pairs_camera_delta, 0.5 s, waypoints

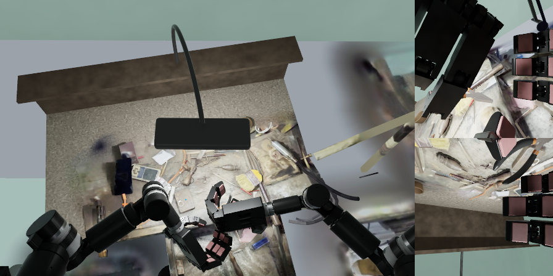R 63 221 1321, -43 40 81, -83 -52 -18, 31, tips -26 91 161, -20 143 170, -40 141 125, -37 160 100. L 13 327 1319, 6 14 99, -88 -45 12, 48, tips -23 -99 156, -27 -145 160, -34 -168 137, -34 -185 109. Camera 1452, -1 -43 -90

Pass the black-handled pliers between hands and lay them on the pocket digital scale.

R: position x=-6 y=-1 z=-1 rotation rx=+0.2 ry=-0.2 rz=-1.5 grip=-1 thumb thumb_x=+1 thumb_y=+0 thumb_z=+1 middle middle_x=+0 middle_y=+0 middle_z=+0 ring ring_x=+0 ring_y=+0 ring_z=+0 | L: position x=+6 y=+0 z=+3 grip=-1 thumb thumb_x=+0 thumb_y=+0 thumb_z=+0 index index_x=+0 index_y=+0 index_z=+0 middle middle_x=+0 middle_y=+0 middle_z=+0 ring ring_x=+0 ring_y=+0 ring_z=+0
